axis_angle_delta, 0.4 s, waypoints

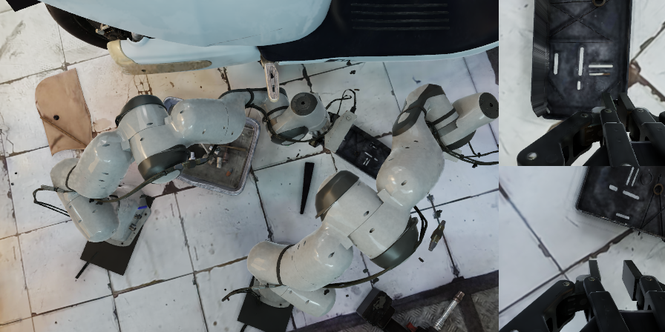R 558 -547 136, -4 18 -98, -7 98 18, 30. L 477 -293 76, 8 -34 -94, -97 20 -15, 13. Camera 118 -171 1338, 13 8 -99, 35 -94 -3

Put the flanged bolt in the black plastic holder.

right position: 0.0 0.0 0.0; rotation: 0.61 0.77 0.20 0.1; gripper: 3.1
left position: 2.0 -1.8 -3.5; rotation: -0.69 0.71 -0.16 3.1; gripper: 0.0
